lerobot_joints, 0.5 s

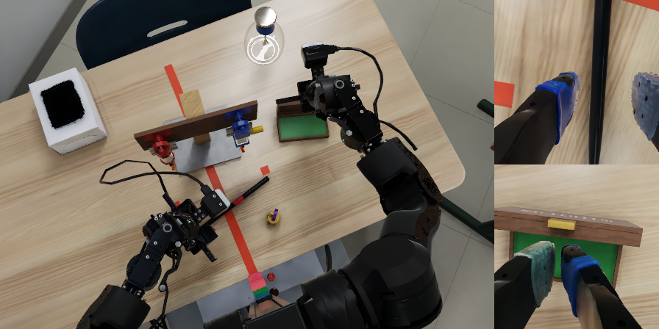R joints 33 36 -27 70 44 -20 -67, 381 -253 128, 37 -5 -93, -19 -98 -3, 2. L joints -24 -33 60 90 -29 -26 53, 225 54 55, 9 -33 -94, -97 -26 0, 29. Camera 76 21 1105, 21 -9 -97, -39 -92 0
{"right_j1.pos": 32.5, "right_j2.pos": 35.9, "right_j3.pos": -26.9, "right_j4.pos": 69.7, "right_j5.pos": 44.3, "right_j6.pos": -19.8, "right_j7.pos": -66.5, "right_grip.pos": 2, "left_j1.pos": -23.6, "left_j2.pos": -32.9, "left_j3.pos": 59.7, "left_j4.pos": 89.6, "left_j5.pos": -28.7, "left_j6.pos": -26.0, "left_j7.pos": 52.9, "left_grip.pos": 31}

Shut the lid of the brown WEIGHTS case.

{"right_j1.pos": 42.9, "right_j2.pos": 29.6, "right_j3.pos": -29.8, "right_j4.pos": 53.5, "right_j5.pos": 41.8, "right_j6.pos": -19.4, "right_j7.pos": -67.6, "right_grip.pos": 2, "left_j1.pos": -23.6, "left_j2.pos": -32.9, "left_j3.pos": 59.7, "left_j4.pos": 89.6, "left_j5.pos": -28.7, "left_j6.pos": -26.0, "left_j7.pos": 52.9, "left_grip.pos": 33}
